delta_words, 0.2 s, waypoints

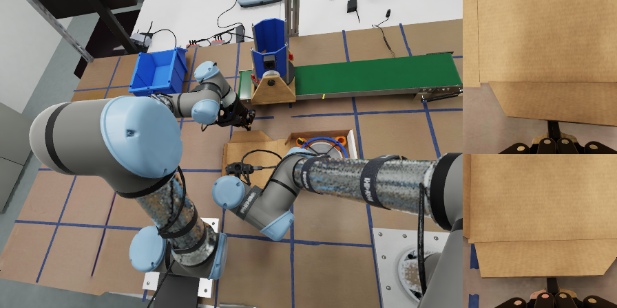R -126 824 218, 2 98 20, 100 0 -6, 0. L -112 823 501, 28 95 -16, -95 29 6, 0. Camera 859, -20 89 42, 98 22 0

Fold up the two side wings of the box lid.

R right 1 up 9 away 20 tipaway 0 L left 1 up 7 near 21 tipaway 0 close 1
